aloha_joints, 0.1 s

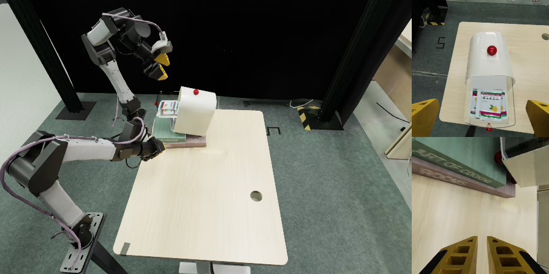R joints 63 91 46 3 11 -52, 213 50 100, 49 57 -66, 74 12 66, 8. L joints -32 68 99 -87 -25 -29, 229 248 367, 66 9 -74, 10 -99 -4, 93. Camera 444 -575 836, -5 69 -72, 100 6 0
[-0.559, 1.186, 1.731, -1.516, -0.436, -0.502, 0.99, 1.104, 1.589, 0.798, 0.059, 0.186, -0.910, 0.09]

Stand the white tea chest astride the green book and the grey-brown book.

[-0.569, 1.173, 1.773, -1.505, -0.447, -0.491, 1.00, 1.104, 1.589, 0.798, 0.059, 0.186, -0.910, 0.09]
